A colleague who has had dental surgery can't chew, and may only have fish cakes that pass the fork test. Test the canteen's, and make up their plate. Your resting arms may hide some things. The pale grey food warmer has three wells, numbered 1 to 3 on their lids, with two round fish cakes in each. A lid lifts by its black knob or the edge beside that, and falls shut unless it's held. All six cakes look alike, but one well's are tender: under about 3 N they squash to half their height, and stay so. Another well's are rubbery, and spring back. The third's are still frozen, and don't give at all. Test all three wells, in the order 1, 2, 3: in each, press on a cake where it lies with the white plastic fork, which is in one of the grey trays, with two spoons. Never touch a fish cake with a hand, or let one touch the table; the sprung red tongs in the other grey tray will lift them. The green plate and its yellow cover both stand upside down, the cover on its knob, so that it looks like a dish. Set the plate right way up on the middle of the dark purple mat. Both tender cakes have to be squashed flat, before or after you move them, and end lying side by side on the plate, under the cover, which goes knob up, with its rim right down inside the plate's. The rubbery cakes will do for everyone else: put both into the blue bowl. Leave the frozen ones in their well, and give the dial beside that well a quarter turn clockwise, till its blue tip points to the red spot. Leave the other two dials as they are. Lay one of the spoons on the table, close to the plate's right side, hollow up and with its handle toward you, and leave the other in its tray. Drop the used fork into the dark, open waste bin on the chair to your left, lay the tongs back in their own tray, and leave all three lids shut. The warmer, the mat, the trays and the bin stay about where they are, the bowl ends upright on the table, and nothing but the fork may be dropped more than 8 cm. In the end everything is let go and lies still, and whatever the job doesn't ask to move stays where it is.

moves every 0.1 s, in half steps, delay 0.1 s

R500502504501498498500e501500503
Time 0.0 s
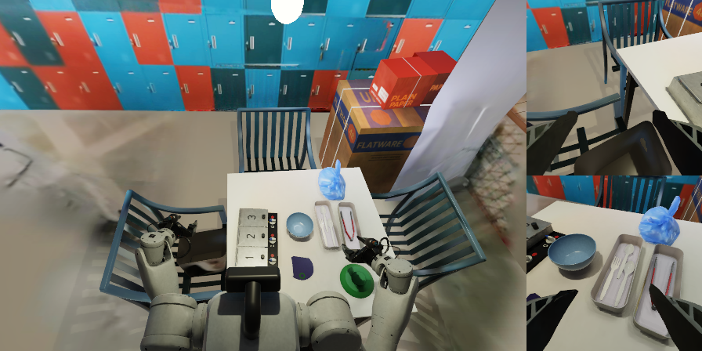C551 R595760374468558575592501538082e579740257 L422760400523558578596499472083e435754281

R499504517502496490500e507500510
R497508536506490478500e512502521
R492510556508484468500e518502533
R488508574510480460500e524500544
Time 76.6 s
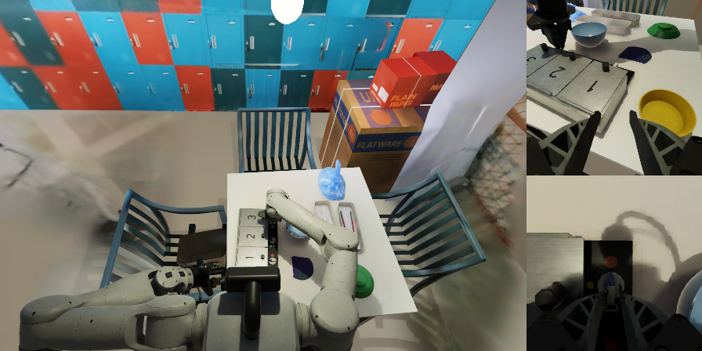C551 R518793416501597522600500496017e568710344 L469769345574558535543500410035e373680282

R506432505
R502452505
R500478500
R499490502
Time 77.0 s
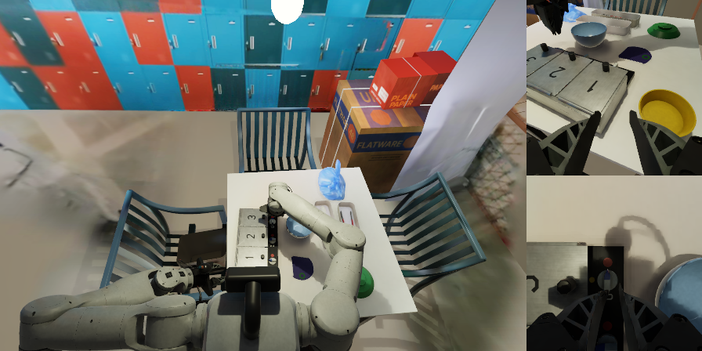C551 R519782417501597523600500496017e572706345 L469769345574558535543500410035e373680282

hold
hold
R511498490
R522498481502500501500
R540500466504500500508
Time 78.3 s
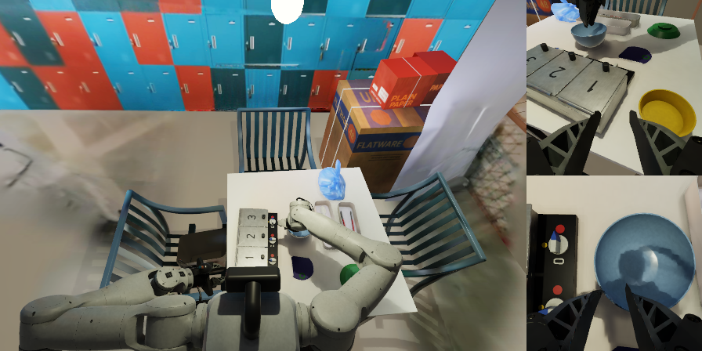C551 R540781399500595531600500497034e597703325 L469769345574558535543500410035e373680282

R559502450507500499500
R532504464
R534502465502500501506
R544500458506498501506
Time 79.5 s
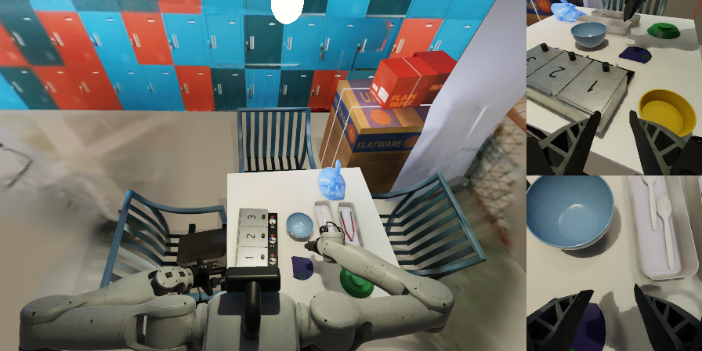C551 R566781377500591542600500499051e614691294 L469769345574558535543500410035e373680282

R560504446505500498500
R533504462
R536502466503502499507
R545500461506500501507
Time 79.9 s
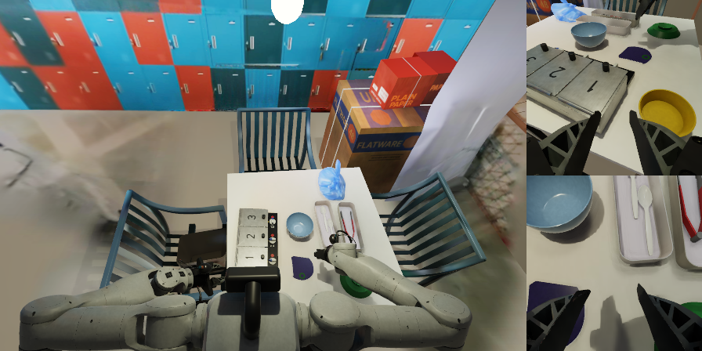C551 R575781369500589545600500499057e615684283 L469769345574558535543500410035e373680282

R560504446504500500500
R537504462
R537502464503500499507
R543500460506500501507
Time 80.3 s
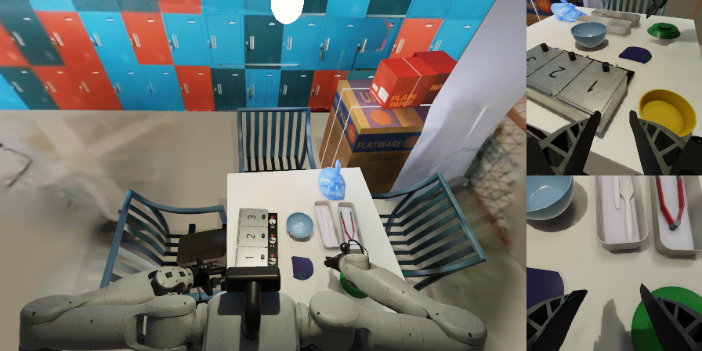C551 R584781361499587549600501500065e614675272 L469769345574558535543500410035e373680282

R560504446504502500500
R539504463
R544504463501502498507
R549500461505500498506
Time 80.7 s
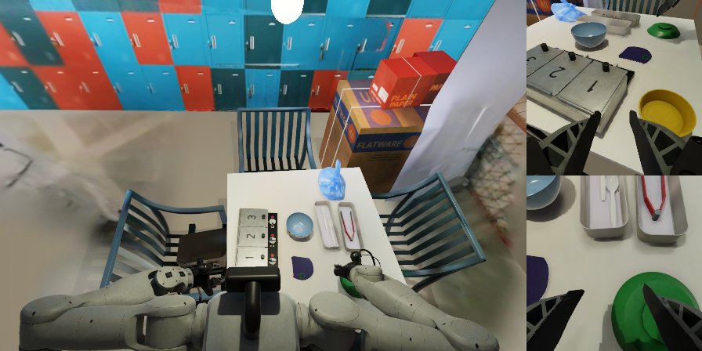C551 R592781354499586552600501500070e612670265 L469769345574558535543500410035e373680282

R562504452505502498500
R543504465
R537504469501500498507
R531500475503500499507
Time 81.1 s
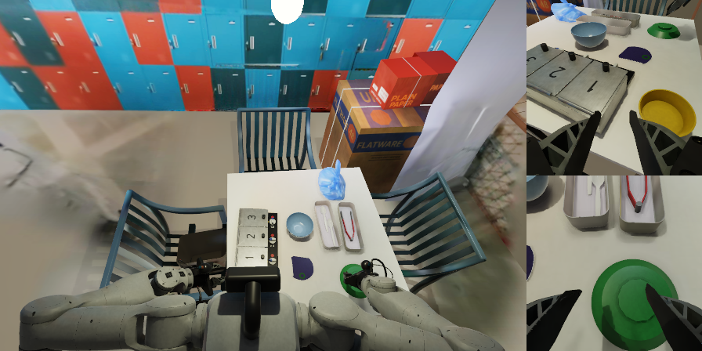C551 R601781347499584555600501500076e609664260 L469769345574558535543500410035e373680282

R533502471503502499505
R525502479
R522502481
R519500487
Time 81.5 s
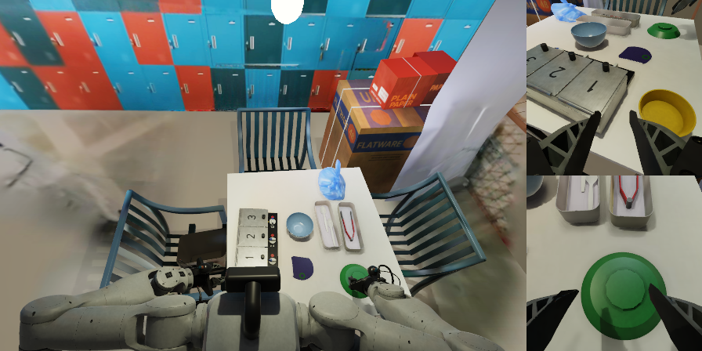C551 R606781342499583556600501500081e608662258 L469769345574558535543500410035e373680282

R517500488503500499500
R514502489
R512504488
R512500492
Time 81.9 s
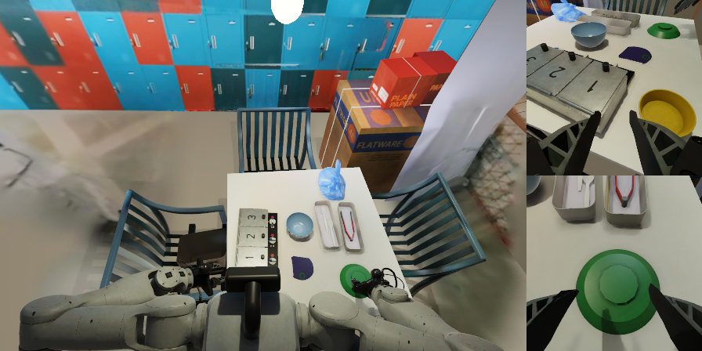C551 R608781340499582557600500500081e607661257 L469769345574558535543500410035e373680282

R512500492
R512500492
R507502494
R505500498
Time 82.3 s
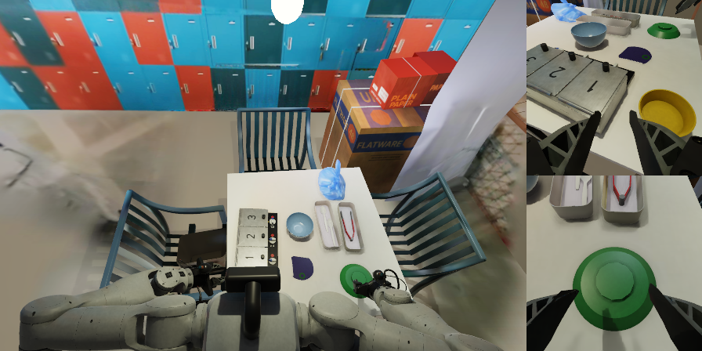C551 R609781339499582557600500500081e607661257 L469769345574558535543500410035e373680282

hold
hold
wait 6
R500510504
R500520509
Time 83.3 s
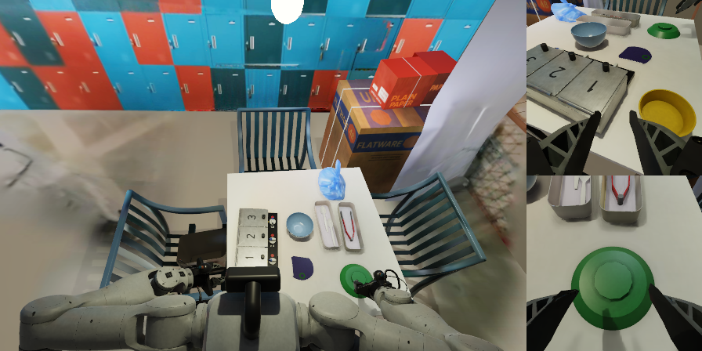C551 R610781339500582557600500500081e608661258 L469769345574558535543500410035e373680282

R497542521
R497558530
R497540521
R498532514
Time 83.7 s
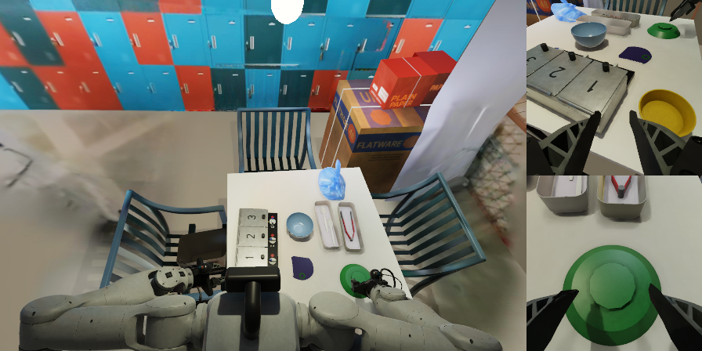C551 R610790343500582557600500501081e611668264 L469769345574558535543500410035e373680282

R501536516
R496528514
R499516506
R497514505
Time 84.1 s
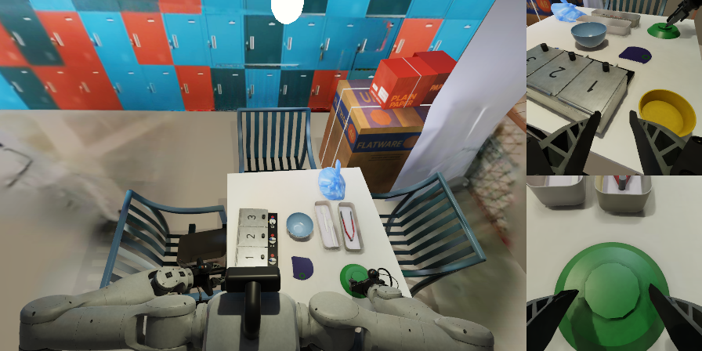C551 R610795345500582557600500500081e613672268 L469769345574558535543500410035e373680282

R497510505
R498504504
R499500502502500501460
R497500503502500501460
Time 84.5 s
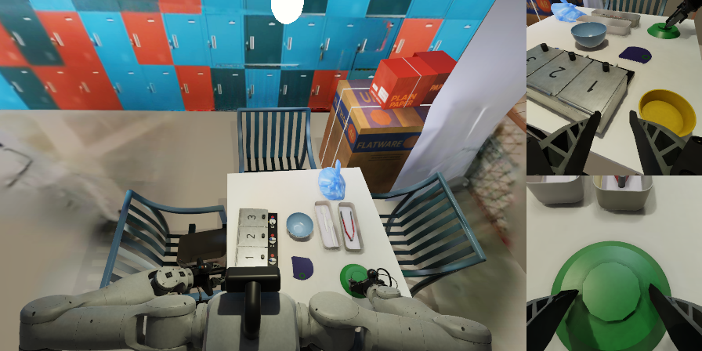C551 R610796346500582557600500500075e613673269 L469769345574558535543500410035e373680282

R497502501500500500460
R497502501500500500460
R497502501500500500460
R497502501500500500460
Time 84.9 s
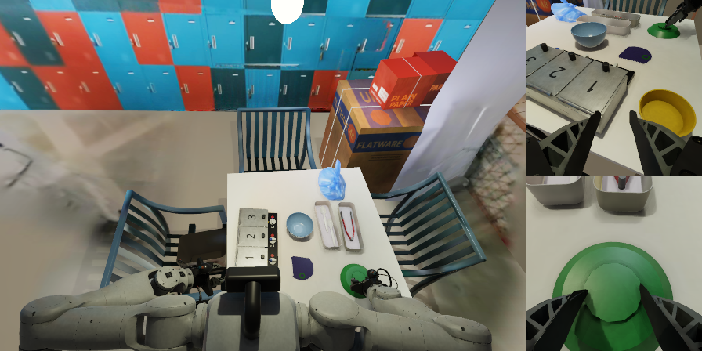C551 R610796346500582557600500500061e613673269 L469769345574558535543500410035e373680282

R497488501
R497472501
R498460504
R497458505
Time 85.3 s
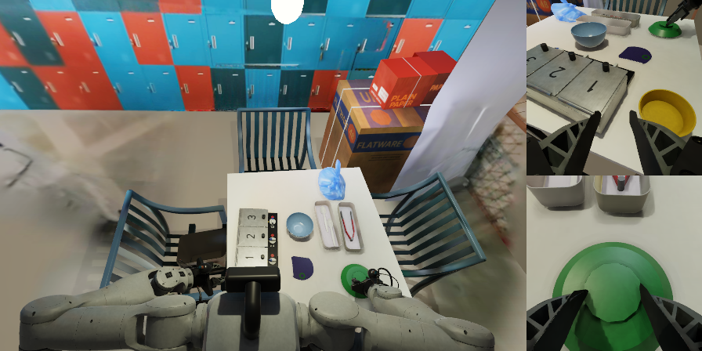C551 R610792345500582557600500500061e613670266 L469769345574558535543500410035e373680282

R496474505
R496488505
R496496505
R498498504
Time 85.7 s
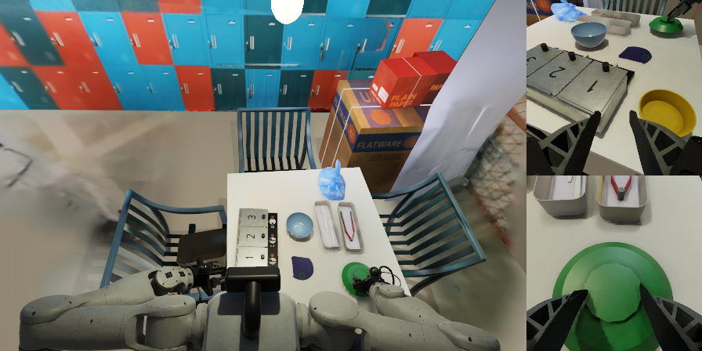C551 R610789345500582557600500500061e611668264 L469769345574558535543500410035e373680282

R498498504
R498498504
R498498504
R498498504
R498498504
hold
R493486506503502503490 L504500502
R488472508505506504490 L510498502501502498500
R481452513509510509490 L519494507502502496500
R472440518512512512490 L524492511503502495500
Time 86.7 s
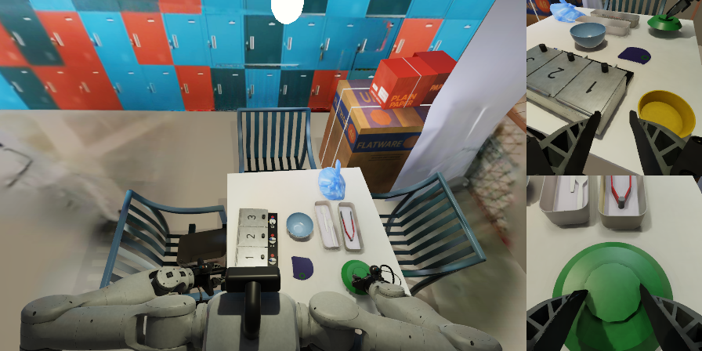C551 R608784347499580560600504496061e610666261 L470769345575557535542500409035e373682283

R473440520512512512490 L524492511
R466444526513512519490 L534488516501502494500
R462444531515512529490 L548482520502502490500
R475462521510506520490 L537486515503502493500
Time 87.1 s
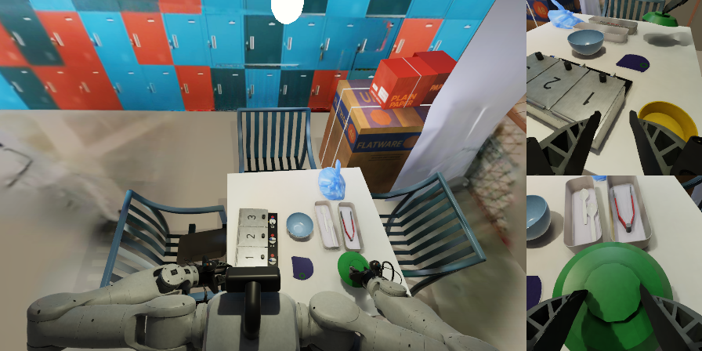C551 R601773352493573567597520489061e608664256 L477767347578553534541499409035e373687286

R479472521510504520490 L539486516503502493500
R468472527513506530490 L552482522503504493500
R468474531513508535490 L563476525503504488500
R465480532512506536490 L565474526504504486500
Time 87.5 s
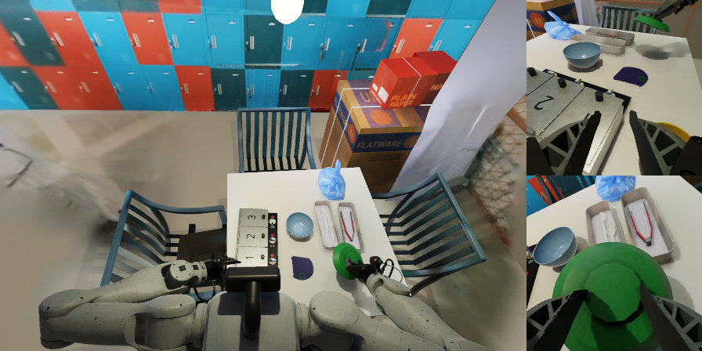C551 R594766358482565574591540487061e608665255 L486764351581548533539498408035e375694290

R467482533513504535490 L563478525503504488506
R468484531513504535490 L565476526503504488506
R468486531512504536490 L565476526505504489505
R466486531512504536490 L565476526505504489500
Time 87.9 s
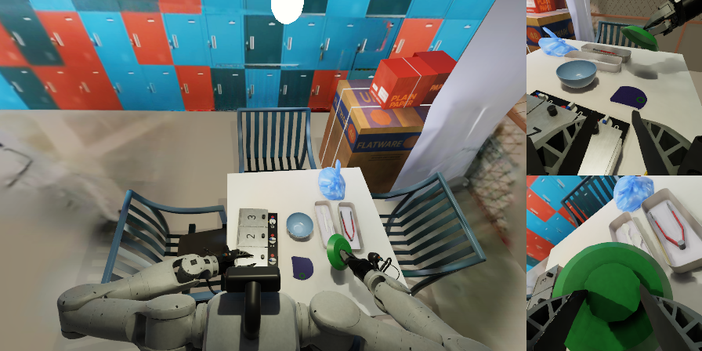C551 R587762365468551580577563490061e610670258 L499760355585541532536497407041e378704297

R469486530512504536490 L563476525503504488500
R467486529512504536490 L563476525503504488500
R468486531510504536490 L563476525503504488500
R466486531510504536490 L566476524503504488500
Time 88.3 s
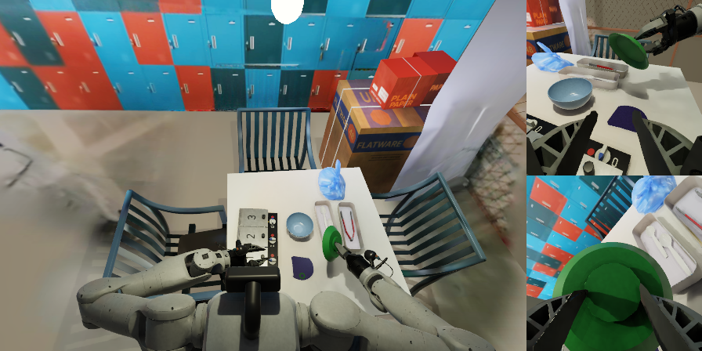C551 R580759371459534585557582494061e613676264 L511756360589534530533496406042e384714304

R466486531512504536490 L565476526505502489500
R467488529512502536490 L563476525505502489500
R466488531513502535490 L564476523503504488505
R466488531511504534490 L564478523503504488505
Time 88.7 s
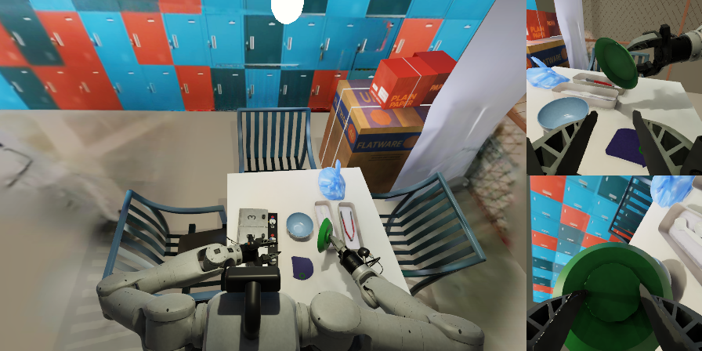C551 R573755378455514588533594502061e615681273 L523752365592526529531496405044e392721311

R477494516506502520490 L540484514503504493500
R483496514505502518490 L534484512503502493500
R483492518507502523490 L537486515503502493500
R476494518507500523490 L542484515503502493500
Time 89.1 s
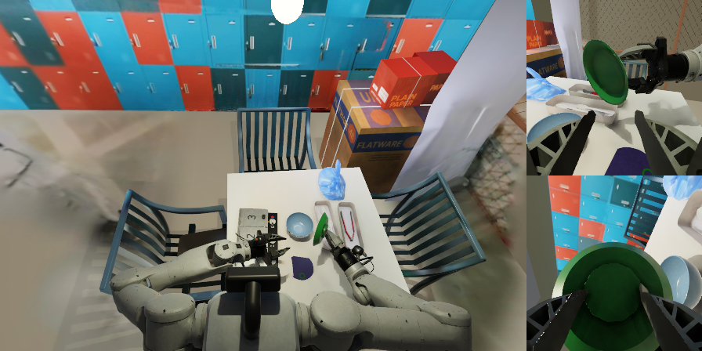C551 R569752382455503589519598506061e615685280 L530750367593522528530496405046e397725315

R490500508501500512490 L524490509
R491502505500500509490 L520492505502502496500
R490498507504502511490 L519494507
R488500508504502511490 L522492506500502496500
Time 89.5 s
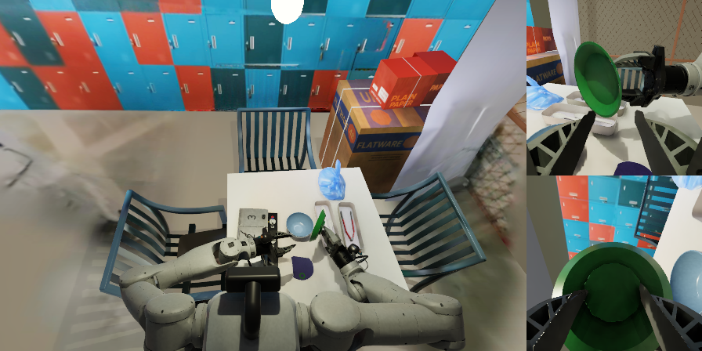C551 R565751384456494590507599510061e615688286 L536748369594518527529496404046e402727318

R491502505500500509490 L517494506
R494500504501500507490 L514494504
R494500504501500507490 L512494503
R494502504501500507490 L512496503501502498500
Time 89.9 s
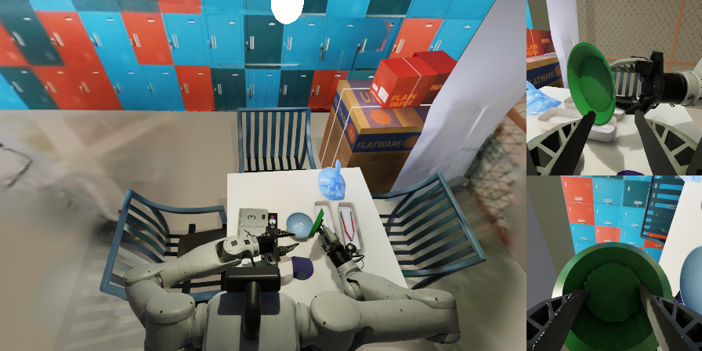C551 R564750386457490590502599512061e615690289 L539747370595517527528496404046e404729319

R497500503501502507490 L511496505
R495502502 L511496505
R496502500501500503490 L508496502
L504498500
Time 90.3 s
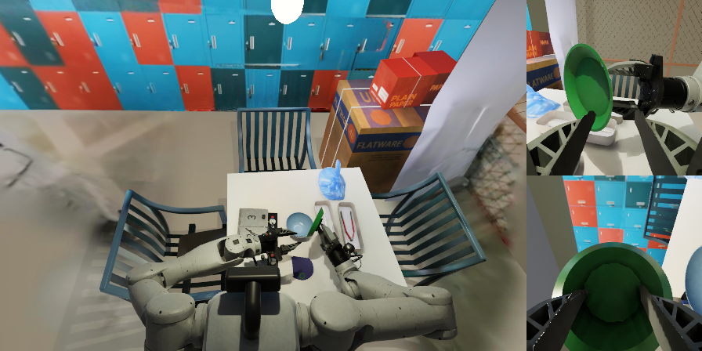C551 R563750386458487590499599513061e615691291 L541746371595516526527496404046e406729320

hold
hold
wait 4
L515502505501500498495
L529502509501500498495
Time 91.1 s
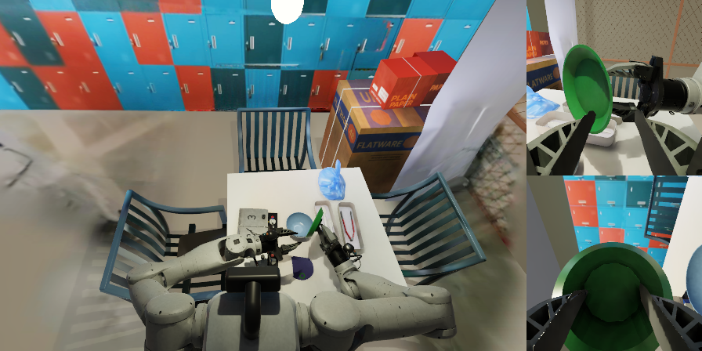C551 R563750386458487590498599513061e614691292 L542746371595516526527496404045e407729321

L537500511501500498484
L534500512500498500486
L529502509500500500492
L524500505
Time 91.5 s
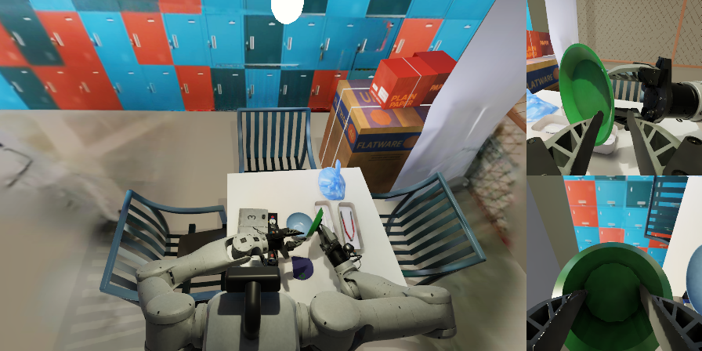C551 R563750386458487590498599513061e614691292 L548747373595515527528495404029e412731324

L517500506
L512500503
L509502504
L510502502
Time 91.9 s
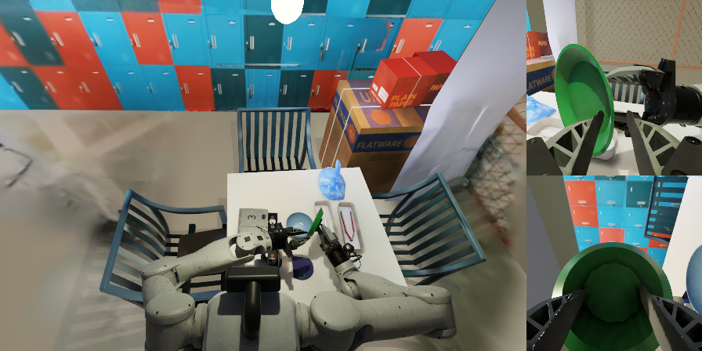C551 R563750386458487590498599513061e614691292 L551747374595515526527495404029e416732325

L512502503
L512502503
L510502502
L505502503
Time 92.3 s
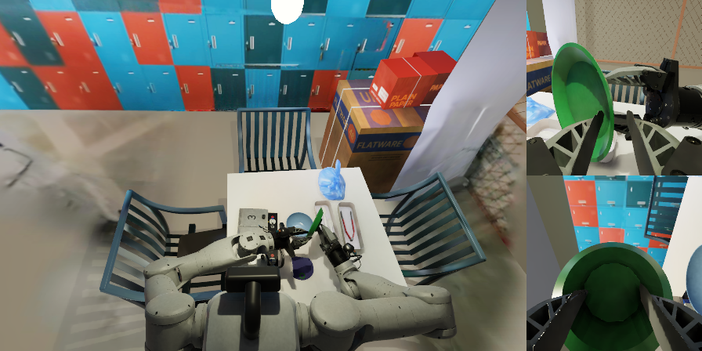C551 R563750386458487590498599513061e614691292 L553747375595515526527495404029e417732326

L502502501500498500470
L502500501500498500470
L501500498500500500484
hold
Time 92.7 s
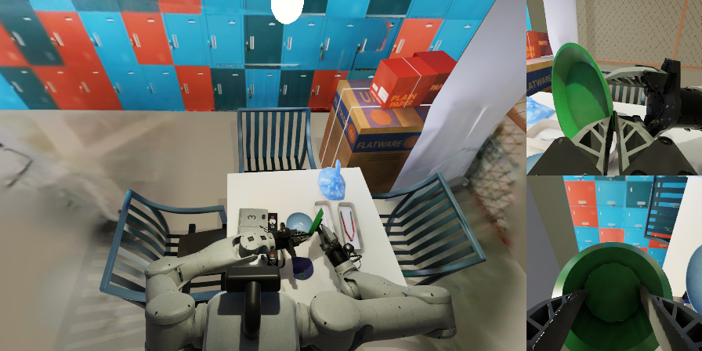C551 R563750386458487590498599513061e614691292 L554747375595515527528495404004e418733326

hold
hold
R500500500500500500520
R500500500500500500520
R500500500500500500517
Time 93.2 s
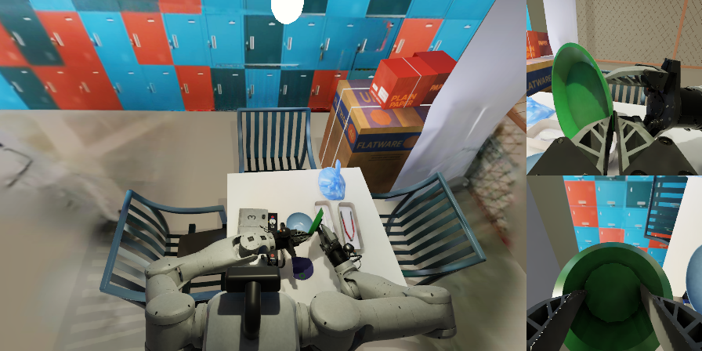C551 R563750386458487590498599513076e614691292 L554747375595515527528495404004e418733326

hold
hold
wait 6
R512500497502500496500
R527502495503500493500
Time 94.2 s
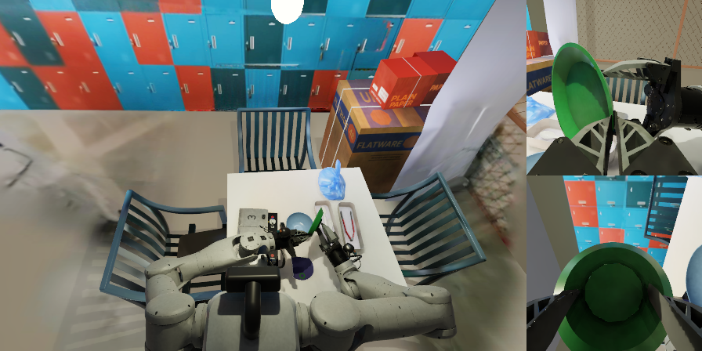C551 R563750386457487589499599514079e615691291 L554747375595515527528495404004e418733326

R554506492501502483500
R571510489501502474500
R557506496500502480500
R546508501495500478500
